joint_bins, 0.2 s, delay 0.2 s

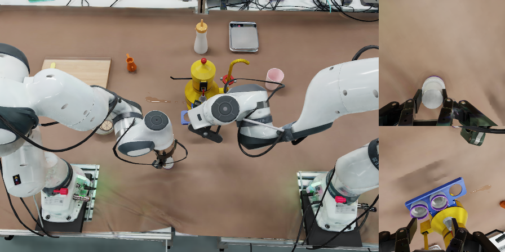R joints 17 -2 53 -136 -41 142 -56, 241 -35 208, 45 8 -89, 31 92 24, 62. L joints -68 4 -8 -155 -4 160 -134, 100 125 54, 0 0 -100, 86 -51 0, 37. Camera -285 17 1158, 44 2 -90, 3 -100 -1

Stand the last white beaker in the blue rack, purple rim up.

130 133 140 130 90 109 155 187 128 128 128 128 128 128 128 0
